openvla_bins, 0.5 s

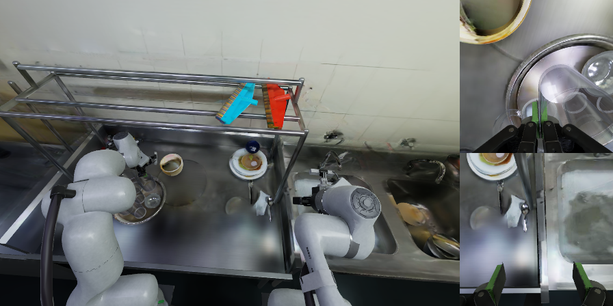R 316 197 769, 1 23 97, 100 5 -2, 87. L -523 134 1171, 0 64 77, 30 74 -61, 4. Camera 1096, 2 -67 -74

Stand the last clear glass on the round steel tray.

128 128 128 128 128 128 255 128 135 138 128 128 128 0
